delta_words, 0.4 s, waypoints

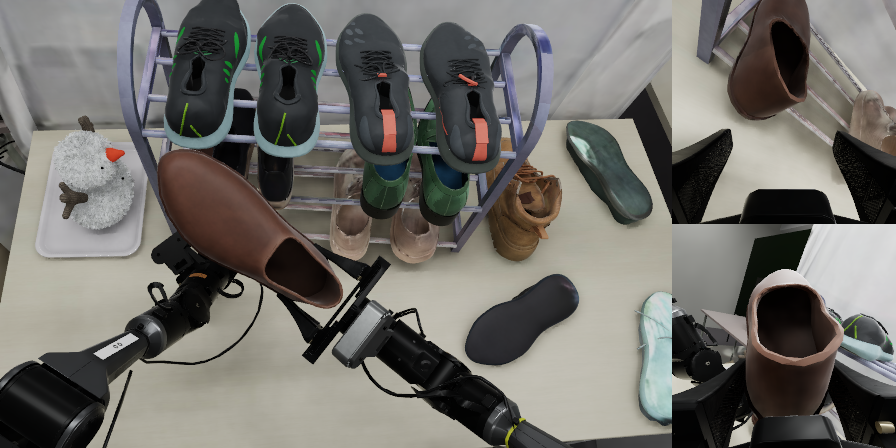R 19 698 263, -80 -11 59, 59 -36 72, 73. L -116 942 391, 17 68 72, 75 -56 35, 99. Camera 1046, 8 90 44, 100 -9 0

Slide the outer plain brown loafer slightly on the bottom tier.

R right 0 close 40 L left 12 down 18 away 3 tipaway 8 cw 2 tipleft 16 open 1
